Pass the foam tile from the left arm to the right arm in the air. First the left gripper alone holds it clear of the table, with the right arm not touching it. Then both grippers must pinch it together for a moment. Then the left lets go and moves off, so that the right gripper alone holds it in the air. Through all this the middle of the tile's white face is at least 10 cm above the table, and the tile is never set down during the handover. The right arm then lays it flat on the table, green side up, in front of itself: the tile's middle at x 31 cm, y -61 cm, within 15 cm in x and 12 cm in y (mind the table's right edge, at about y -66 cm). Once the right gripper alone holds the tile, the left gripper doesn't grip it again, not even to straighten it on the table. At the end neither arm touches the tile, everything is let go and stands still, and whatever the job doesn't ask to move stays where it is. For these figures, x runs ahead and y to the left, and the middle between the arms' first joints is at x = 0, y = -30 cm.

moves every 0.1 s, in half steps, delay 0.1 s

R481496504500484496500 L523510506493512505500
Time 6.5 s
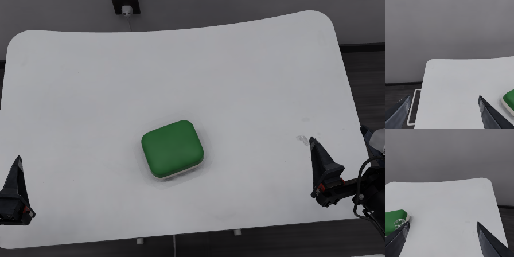C569 R554630298468530590594519527088 L430624287506525597600499495088

R465492509501470494500 L545520511489526509500
R451480509507458495500 L559518514489534511500
R447470509511454495500 L561512516491534513500
R447472509511454493500 L561508516491534513500
R447474509511454493500 L560506518493534511500
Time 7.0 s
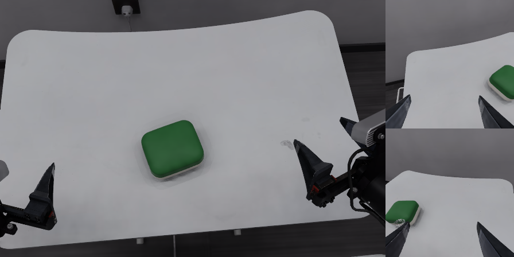C569 R545630299447534578585515551088 L443632288525540588596504471088

R449474509509454493500 L560510518493534511500
R449476509509454493500 L560512518493536511500
R449478507509454493500 L560510518493536511500
R451480505509456495500 L563512516491536511500
R451480505507456495500 L563514516491536513500
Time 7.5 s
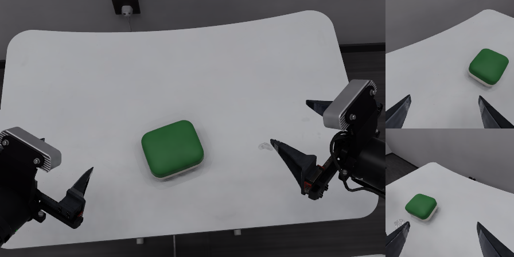C569 R534626301426536557563510577088 L457638291543554572583507445088

R451482505507456493500 L561516516489536513500
R452486501505454492500 L561518514489536513500
R452490499503454492500 L559522512487536513500
R452492497503454494500 L558526508487536513500
R454492495503454494500 L558524508487536513500
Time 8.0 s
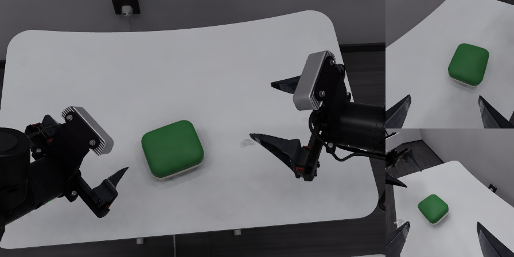C569 R523623304414540531535504593088 L471643295555566552564507423088

R458490494501456494500 L556522506487534511500
R465490492500462496500 L546520505487528509500
R471494491500468498500 L536518502489524509500
R481496488498480500500 L520510498493516505500
R485494490498484500500 L519508496496512504500
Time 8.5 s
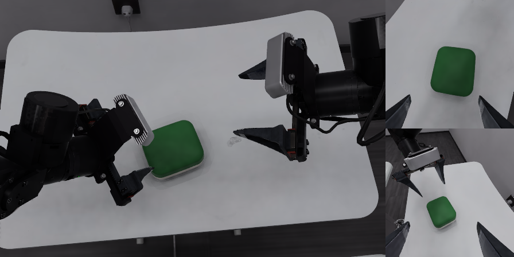C569 R516622305411545510511501599088 L480647297558574534547504412088

R485492492498484500500 L518508498494512503500
R485492492498484502500 L520506500494512503500
R487494491498484502500 L516506498494512503500
R487494491498484502500 L515506495496512504500
R487492491498486502500 L514506497496512504500
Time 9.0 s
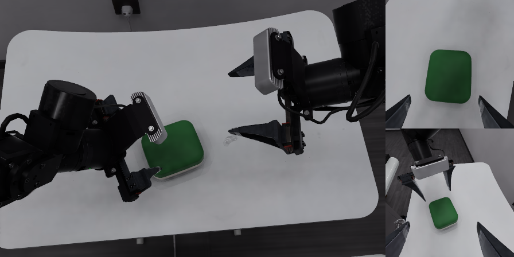C569 R513621306412547502502500600088 L484649298558577527540502408088

R487492491498486504500 L516506498496512502500
R489492491496490504500 L512504497496508502500
R493494489496492504500 L507500495
R495492491496496504500 L503498494
R497494492498496504500 L500500496
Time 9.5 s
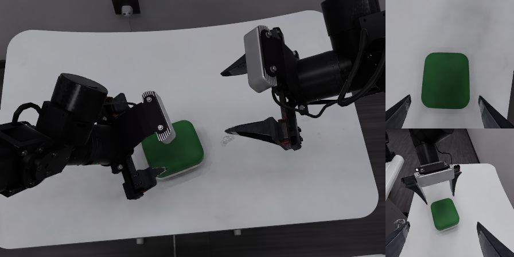C569 R512621306412548497497500600088 L486650298558578523536501407088

R497494492498496504500 L500498496
R497492492497496506500
R499494494
R498496496
hold
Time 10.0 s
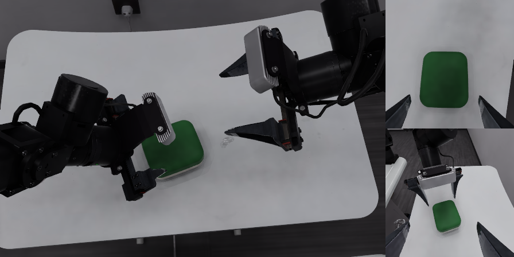C569 R511620305411546495495501600088 L486650297558578522536500407088

hold
hold
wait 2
L505518507498500498500
L509534515498502496500
L505542513
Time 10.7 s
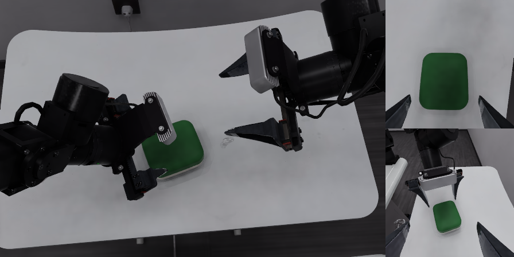C569 R511620304411546495495501600088 L487653298559578521535499406088

L503536508
L502532504
L500528500
L498522500
L498520500
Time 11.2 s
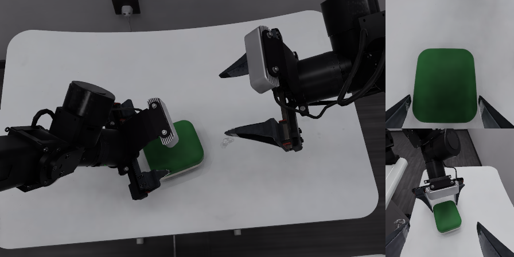C569 R511620304411546495495501600088 L487659299560577521534499406088

L498520500
L498520500
L498520500
L498516500
L498510500500500500460
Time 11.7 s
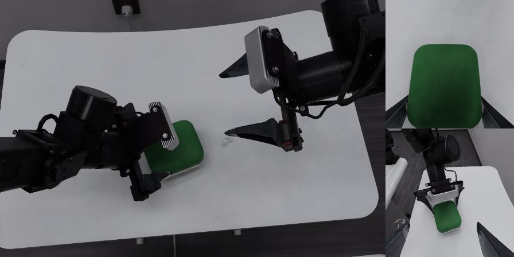C569 R511620304411546495495501600088 L487662299560577521534499406088

L498506500500500500460
L498506498500498500460
L498506498500498500460
L498506500500498500460
L498504500
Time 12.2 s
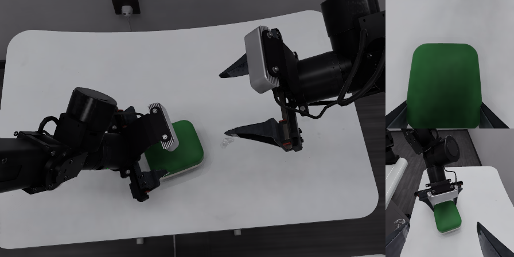C569 R511620304411546495495501600088 L487663299561576522534500406077

L498504498
L498504498
L498504498
L498504498
hold
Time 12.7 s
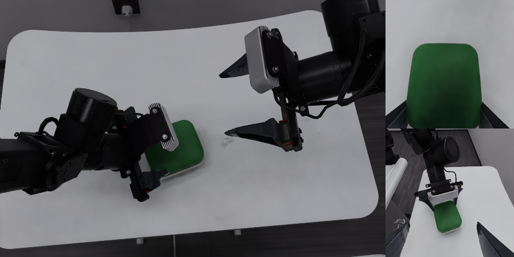C569 R511620304411546495495501600088 L487663299561576522535500406077

hold
L498476500498506502490
L498450500498512502490
L502410502498522500490
L509382507500530496490
L512370505499534494490
L508376501496536496490
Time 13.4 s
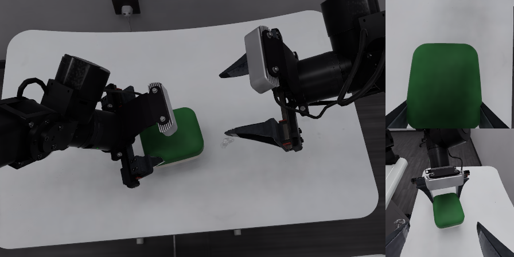C569 R511620304411546495495501600088 L488644302562578512521499402077

L506396499496532498490
L506416497496526498490
L505452494498516496490
L503480492498508496490
L505490494498504496490
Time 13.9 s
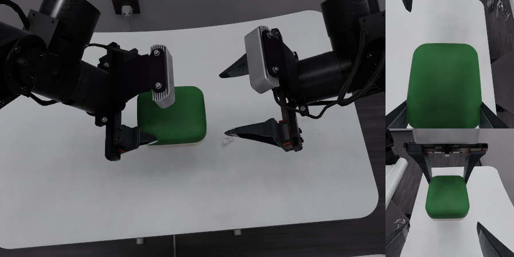C569 R511620304411546495495501600088 L488629302562579501506497400077

L506488499501504494490
L506488501501502494490
L508486503501502494490
L506488503503502494490
L504492500
